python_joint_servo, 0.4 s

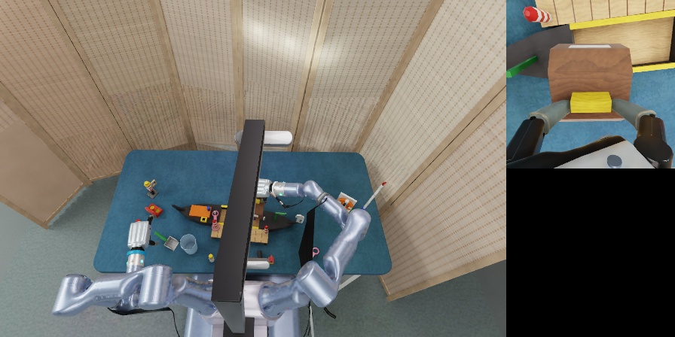R joints 52 -79 55 -72 -34 -35 -83, 425 -52 180, 0 1 -100, 22 98 0, 39, tips 3 69 132, 5 131 140, -7 87 84, -25 86 81, -44 91 80. L joints 5 -67 -2 -112 87 91 23, 274 377 172, 46 -27 -85, 89 20 42, 98, tips -2 38 136, -2 153 144, 11 83 87, 29 83 82, 48 89 80. Camera -164 -31 1333, 55 0 -83, 2 -100 2
right.servo_j([0.911, -1.370, 0.966, -1.263, -0.597, -0.615, -1.457])
right.gripper.move(0.039)
right.move_thumb(0.003, 0.069, 0.132)
right.move_index(0.005, 0.131, 0.140)
right.move_middle(-0.007, 0.087, 0.084)
right.move_ring(-0.025, 0.086, 0.081)
right.move_little(-0.044, 0.091, 0.080)
left.servo_j([0.089, -1.170, -0.036, -1.955, 1.522, 1.585, 0.393])
left.gripper.move(0.098)
left.move_thumb(-0.002, 0.038, 0.136)
left.move_index(-0.002, 0.153, 0.144)
left.move_middle(0.011, 0.083, 0.087)
left.move_ring(0.029, 0.083, 0.082)
left.move_little(0.048, 0.089, 0.080)

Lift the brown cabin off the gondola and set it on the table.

right.servo_j([0.886, -1.347, 0.942, -1.225, -0.591, -0.491, -1.386])
right.gripper.move(0.000)
left.move_thumb(-0.001, 0.038, 0.136)
